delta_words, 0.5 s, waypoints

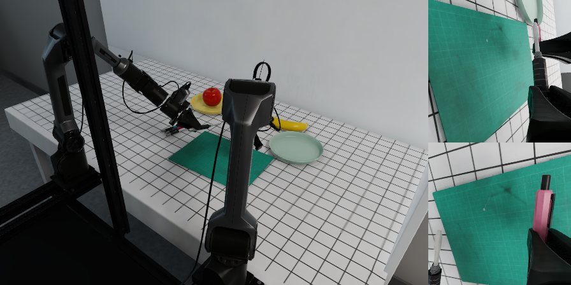R 88 597 866, -16 92 34, 62 37 -69, 13. L -53 556 902, 79 57 -23, 40 -77 -50, 13. Camera 668, 1 56 83, 100 -1 0

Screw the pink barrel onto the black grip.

R left 13 up 27 away 92 tipaway 22 cw 13 tipleft 23 close 13 L left 5 up 1 near 7 tipaway 0 close 13
